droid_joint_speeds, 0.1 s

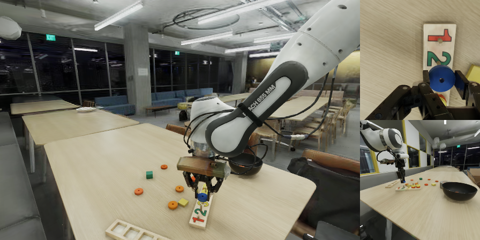R joints 12 7 4 -132 -4 140 83, 506 137 76, 0 -2 -100, 90 44 0, 36. Camera 180 566 482, 69 -68 -24, -70 -71 -1

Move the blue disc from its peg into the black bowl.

[0.01, 0.00, 0.00, -0.01, -0.02, 0.02, 0.02, 1.00]
